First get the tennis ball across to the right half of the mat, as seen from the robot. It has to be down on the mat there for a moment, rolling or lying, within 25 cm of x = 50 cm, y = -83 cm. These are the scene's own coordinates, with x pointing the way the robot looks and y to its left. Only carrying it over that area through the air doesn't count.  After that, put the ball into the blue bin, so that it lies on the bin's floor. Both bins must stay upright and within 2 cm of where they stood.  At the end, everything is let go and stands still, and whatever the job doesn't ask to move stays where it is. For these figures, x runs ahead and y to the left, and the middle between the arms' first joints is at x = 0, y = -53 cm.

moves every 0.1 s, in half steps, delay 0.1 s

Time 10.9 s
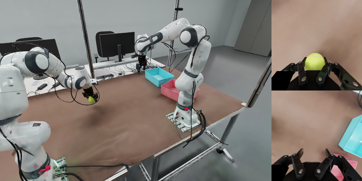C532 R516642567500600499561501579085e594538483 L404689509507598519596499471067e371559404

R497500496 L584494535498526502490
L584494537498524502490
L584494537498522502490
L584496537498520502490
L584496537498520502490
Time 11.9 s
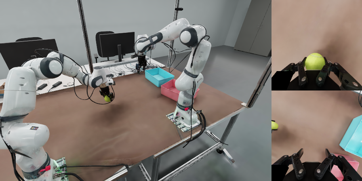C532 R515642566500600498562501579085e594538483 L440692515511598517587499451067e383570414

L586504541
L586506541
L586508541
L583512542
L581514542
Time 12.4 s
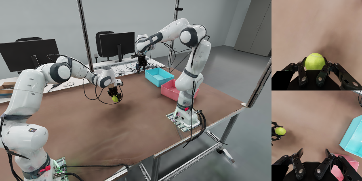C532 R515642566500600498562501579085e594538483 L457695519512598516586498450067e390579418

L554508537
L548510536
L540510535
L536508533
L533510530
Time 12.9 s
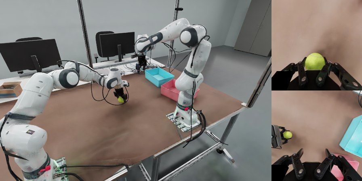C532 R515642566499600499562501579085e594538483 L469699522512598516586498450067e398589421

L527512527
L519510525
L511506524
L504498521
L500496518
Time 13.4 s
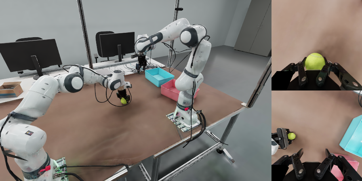C532 R515642566500600499562501579085e594538483 L474704523512598516586498450067e401596422

L498496518
L496496516
L494498513
L494500513
L494502513
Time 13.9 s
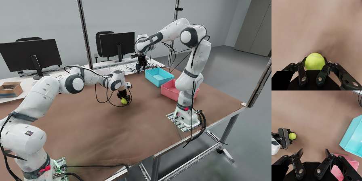C532 R515642566500600499562501579085e594538483 L474705524512598516586498450067e402597422

L494502513
L494504513
L494504513
L494504513
L494504513
L494504513
L494504513
L494504513
L494504513
L494504513
L495504511500500504519
L495502511500500504519
R495502495500498498500 L495502511500500504519
R489506491 L494498513501500504512
R473516475500496498500 L495484509
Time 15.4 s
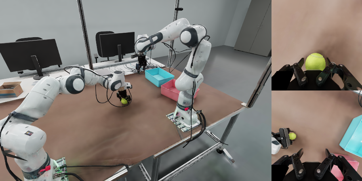C532 R515642566500600499562501579085e594538483 L474706524511598516587499450085e402598422

R459524459500494498500 L495468505
R444534447502492500500 L487444492
R437542442502492500500 L478422483
R435546442500490500500 L461406469
R434548444500490500500 L447400453
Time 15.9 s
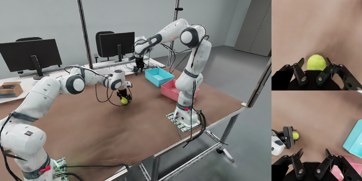C532 R507646557500600500557501582085e593538482 L474700526511598519586500450085e401595421

R434548446500488500500 L431404437494500503500
R432550447500488500500 L423412424494498501500
R432550447500486498500 L417422417494498501500
R434552448500486498500 L416432413
R434552450500486498500 L416438411
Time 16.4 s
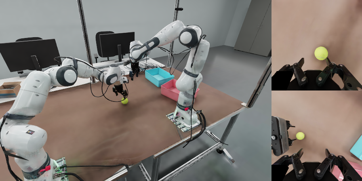C532 R497654546499600499550501586085e589539484 L462687520508598518587502450085e395579417

R435554452500486498500 L416444409
R435554454502484498500 L417450407497500496500
R435556456502484496500 L415452407497502496500
R435558458504484497500 L414456409497504496500
R434558460504486497500 L412458409497504496500
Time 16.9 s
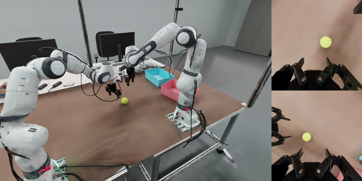C532 R487662534499600498543503590085e583541487 L448681510507598518588502452085e386565408

R432560461504486497500 L412460411499504496500
R432564463504488497500 L412462411
R435568470504490497500 L410464410
R441570475504490497500 L412468413
R453554486504492497500 L434472427
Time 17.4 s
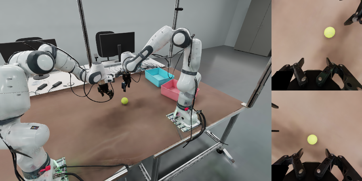C532 R479673525499600498537502593085e576543491 L434676500508598517587501451085e380555399

R460546495504494499500 L442476432
R468536500 L449478437
R471532503 L453480442
R475526503504498499500 L458482448
R477522503504498499500 L461482453
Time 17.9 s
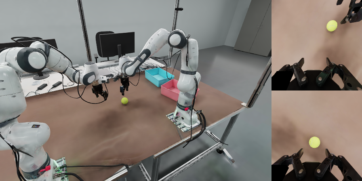C532 R476679523499600498536502593085e571546495 L425675494508598516587501451085e377550391

R477520505504496499500 L467482456
R479518506506496499500 L471484460
R479518506506496499500 L473484460
R481516506504498499500 L472484462
R481516506 L478484467
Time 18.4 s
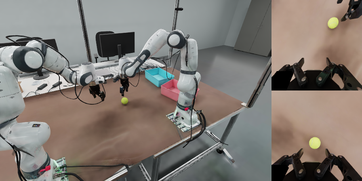C532 R475680523499600498536502593085e570546495 L421674491508598516587501451085e377548388

R481514508504498497500 L478484467
R481512508504496499500 L478484467
R481512508504496499500 L482486468
R483512508504496499500 L484486470
R483510506 L487486472
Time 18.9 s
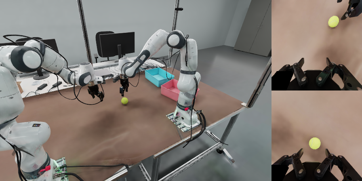C532 R475681524499600499535501594085e569547496 L419674489508598516587501451085e377547386

R488508503 L489488474
R494504501 L489488474
L489488476
R502498502 L489488478
R504496500 L490490483
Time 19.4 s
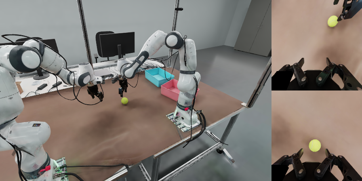C532 R472682524500600499534501594085e567548498 L419673488510598516587500450085e377546384

R504496500 L495494489
R506496501 L500498496
R506496501
R506496501 L503504504
R504496500 L503504506
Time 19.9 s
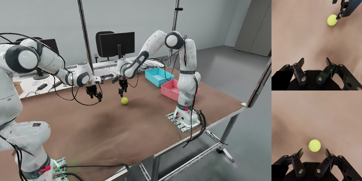C532 R472682524500600500534501594085e567548498 L418672486509598517587501450085e377545381

R504496499 L503504506
R504496499 L503504506
R504496499 L503504506
R504496499 L503504506
R504496499 L503504506
R506498499 L503504506
R506500499 L503502506
R506502499 L501502504
R506502499
R506502499
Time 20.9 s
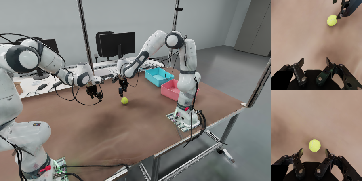C532 R473682524500600500534500594085e568548497 L418672486510598517587500450085e377545382

R504500499
hold
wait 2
R502508498
R506518497
R506542497
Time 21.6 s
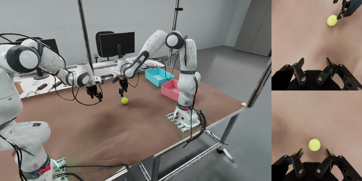C532 R474682524500600500534500594085e567548497 L418672486510598517587500450085e377545382

R502566496
R494582499
R488588499
R482584500
R480562500
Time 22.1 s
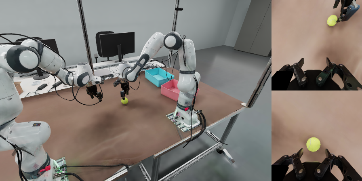C532 R477692523502600500534499594085e565550499 L418672486510598517587500450085e377545382

R480552502
R478544501
R477540503
R477540503
R477534503
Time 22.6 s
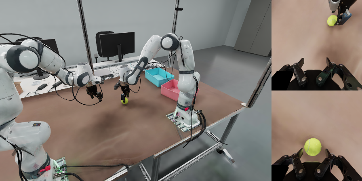C532 R477698523502600500534499594085e561553502 L418672486510598517587500450085e377545382

R475534503
R475534503
R475530503
R475526503
R475524503500500504492
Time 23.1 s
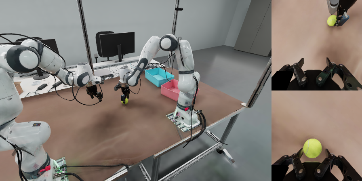C532 R478701523502600500534499594085e560554503 L418672486510598517587500450085e377545382

R473520503500500504492
R477518503500502502488
R484514502
R490510503500500502492
R496504501
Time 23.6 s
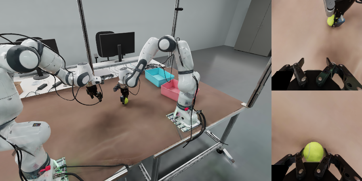C532 R474704523500600500535500594072e558556504 L418672486510598517587500450085e377545382

R500498500500500500493
R504496500
R504494500500500500492
R506496501500500498493
R506500501500500498460
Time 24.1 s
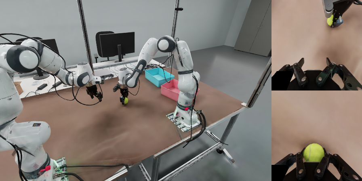C532 R474704524500600500535500594067e557557504 L418672486510598517587500450085e377545382

R506502501500500498460
R506502499500500498460
R504502499
R504502499
R504502499
R504502499
R504502499
R504502499
R504502499
R504502499
R504502499
R504502499
R504502499
R504502499
R504502499
R504502499
R504502499
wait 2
R504492499
R504482500
R511458507
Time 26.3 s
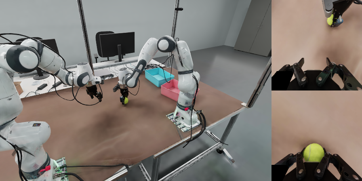C532 R474704524501600500535500594067e558556504 L418672486510598517587500450085e377545382

R514434516
R521414529
R525398539499500506490
R537398545497498508490
R545404546495498507490
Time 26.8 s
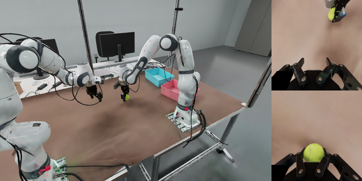C532 R478695530503600502535497594067e563553502 L418672486510598517587500450085e377545382

R551414545495498507490
R553422545495498507490
R553428547495498507490
R553432547495498507490
R552436551497500508490
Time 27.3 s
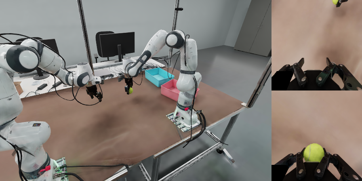C532 R488683542504600501535497594067e572547499 L418672486510598517587500450085e377545382

R552440553497500508490
R552444555497498508490
R553446557497498508490
R553448559497498510490
R553450559497498510490
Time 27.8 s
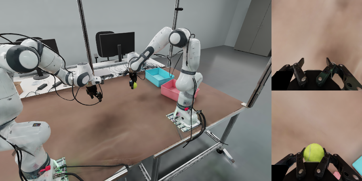C532 R498676554504600502535497594067e579544498 L418672486510598517587500450085e377545382

R553454559497498510490
R553456559497498510490
R551458559497498510490
R551460561497498510490
R549462562497498510490
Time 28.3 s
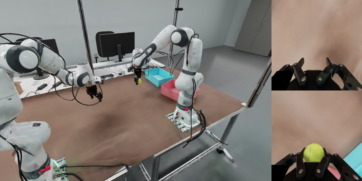C532 R510671567504600501535497594067e583543497 L418672486510598517587500450085e377545382

R546462566497498510490
R542464568497498510490
R540466571497498510490
R538470571497498510490
R537472573497498510490
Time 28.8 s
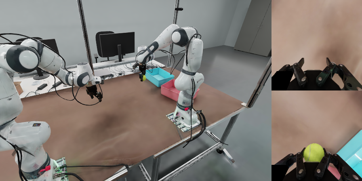C532 R523668580505600501535497593067e586542499 L418672486510598517587500450085e377545382

R537478575497498512490
R535484579497498512490
R532490581497498512490
R532492583497498510490
R530494584497498510490
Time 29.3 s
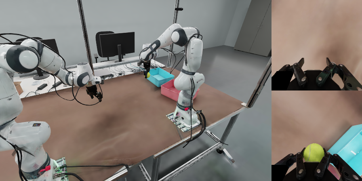C532 R535666593505600501536497593067e588543502 L418672486510598517587500450085e377545382

R532494587497496510490
R532492587499496512490
R533492589499496512490
R534492587499498512490
R534492587499498512490
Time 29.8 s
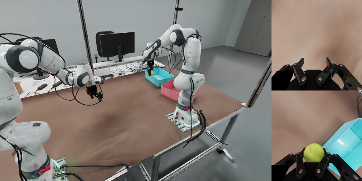C532 R546667607505600501536497593067e588546509 L418672486510598517587500450085e377545382

R531492588499498512490
R531492590499496512490
R533492591499496512490
R533492593499496512490
R533496593499498512490
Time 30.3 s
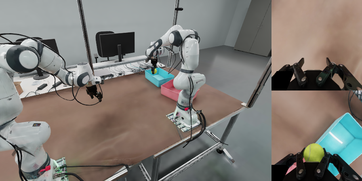C532 R557667621505600500536498593067e589549516 L418672486510598517587500450085e377545382

R533498593499498512490
R533506593499498512490
R531512592501496512490
R531522592501496512490
R529530590501496512490
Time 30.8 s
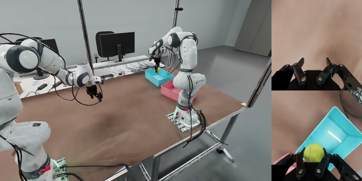C532 R568669634506600500536498593067e590555526 L418672486510598517587500450085e377545382

R526540586501496512490
R522550581501496512490
R517560575500498514490
R512568568502498514490
R505576561502496514490
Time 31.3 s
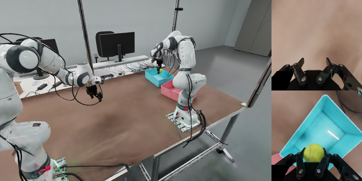C532 R576680644506600498536500593067e591564536 L418672486510598517587500450085e377545382

R499580556504496513490
R490554549506496513490
R487550543506498513490
R485542538508498513490
R486538535508498513490
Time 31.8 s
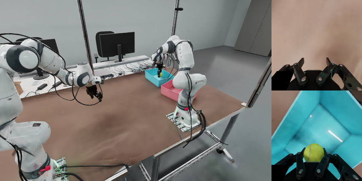C532 R578694647506600497535501594067e590573542 L418672486510598517587500450085e377545382

R488536533506498513490
R488532531506498513490
R488524531506498513490
R488518531508498513490
R486508531508498513490
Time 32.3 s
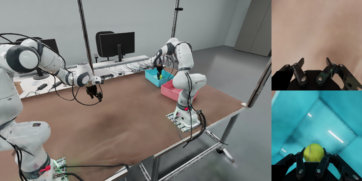C532 R578701647506600497535501594067e590576545 L418672486510598517587500450085e377545382

R486506531506498513490
R486506529506498513490
R486506529506498513490
R486506529506498513490
R486504529506498513490
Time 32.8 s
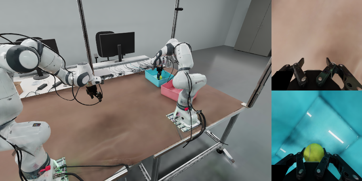C532 R578703647506600497535501594067e590577546 L418672486510598517587500450085e377545382

R486504531508498513490
R486502531508498513490
R486504529508498513490
R486504529506498513490
R486504529506498513490
R486504529506498513490
R486504529506498513490
R489504525507500511490
